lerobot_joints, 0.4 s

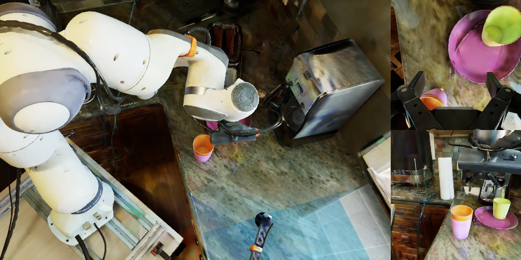R joints -11 2 -15 -140 39 140 -105, 469 -159 150, 23 32 -92, 74 -67 -5, 87. Camera 27 -413 1009, 36 29 -89, 63 -77 1
{"j1.pos": -11.1, "j2.pos": 1.7, "j3.pos": -15.3, "j4.pos": -139.6, "j5.pos": 38.9, "j6.pos": 139.8, "j7.pos": -105.2, "grip.pos": 99}

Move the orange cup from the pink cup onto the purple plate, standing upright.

{"j1.pos": -10.9, "j2.pos": -6.3, "j3.pos": -11.6, "j4.pos": -149.3, "j5.pos": 11.1, "j6.pos": 146.1, "j7.pos": -78.0, "grip.pos": 100}
